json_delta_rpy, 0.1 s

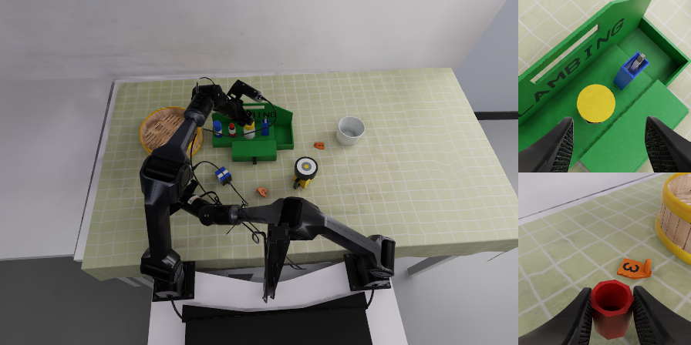R 267 330 54, 56 75 -36, 80 -61 -2, 28. L 472 65 167, 33 -41 -85, -71 -70 6, 49. Camera -196 48 991, 48 -2 -88, -5 -100 0

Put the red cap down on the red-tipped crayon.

{"right": {"position": {"x": 14.3, "y": -26.0, "z": 6.8}, "rotation": {"roll": 1.4, "pitch": 5.3, "yaw": -3.4}, "grip": 0.00}, "left": {"position": {"x": -15.6, "y": 0.1, "z": 20.7}, "rotation": {"roll": -5.1, "pitch": 2.4, "yaw": 1.7}, "grip": 0.51}}
